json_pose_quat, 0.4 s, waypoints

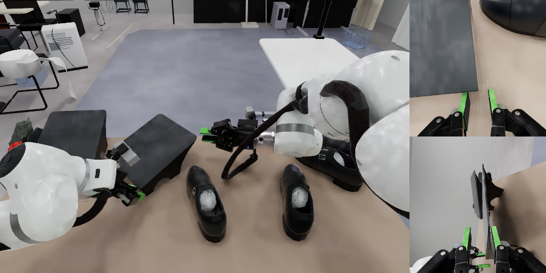R 618 -17 122, 29 95 -12, 15 -17 -97, 33. L 449 191 42, 41 -42 -81, -72 -69 0, 33. Camera -16 1 628, 78 -2 -63, -3 -100 0
{"right": {"position": [0.618, -0.017, 0.122], "rotation": [0.643, -0.749, 0.037, -0.159], "gripper": 0.033}, "left": {"position": [0.449, 0.191, 0.042], "rotation": [0.120, 0.875, -0.374, 0.283], "gripper": 0.033}}

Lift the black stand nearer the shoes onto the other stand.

{"right": {"position": [0.623, 0.000, 0.105], "rotation": [0.645, -0.746, 0.036, -0.161], "gripper": 0.032}, "left": {"position": [0.457, 0.185, 0.027], "rotation": [0.118, 0.875, -0.374, 0.283]}}
